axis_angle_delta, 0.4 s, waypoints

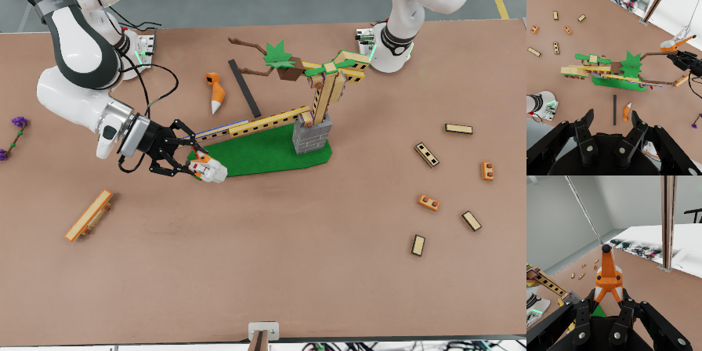R 572 -134 346, 32 83 -46, 78 -51 -36, 56. L 245 79 555, 18 -9 -98, 35 -92 15, 79. Camera 867 30 1046, -34 -1 -94, 2 100 -2

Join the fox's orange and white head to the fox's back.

right position: -0.3 2.2 0.6; rotation: 0.48 0.03 0.88 3.0; gripper: 1.5
left position: -0.9 -0.8 0.8; rotation: -0.57 0.82 0.07 5.4; gripper: 7.9
